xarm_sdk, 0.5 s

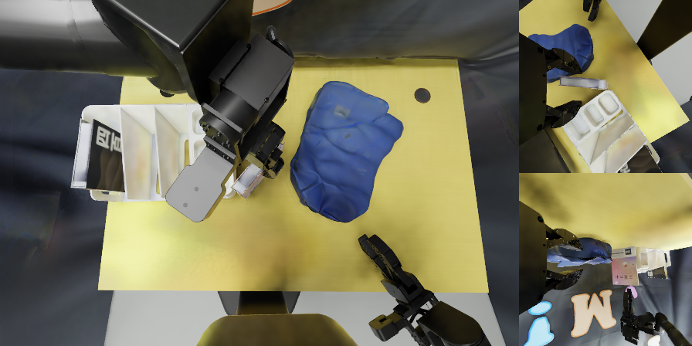R 67 -286 95, 85 52 -9, 11 0 99, 46. L 253 28 275, -3 2 -100, 57 82 0, 68. Camera 159 19 700, 15 -2 -99, -1 -100 2
right.set_servo_cartesian([66.6, -286.1, 95.1, 95.5, -3.5, 121.1])
right.set_gripper_position(374)
left.set_servo_cartesian([253.0, 27.5, 275.1, -179.8, -1.9, 145.3])
left.set_gripper_position(545)

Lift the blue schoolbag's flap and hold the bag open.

right.set_servo_cartesian([68.1, -284.4, 91.8, 95.0, -1.4, 122.2])
right.set_gripper_position(366)
left.set_servo_cartesian([251.0, 18.0, 273.5, -179.7, -0.4, 140.8])
left.set_gripper_position(536)
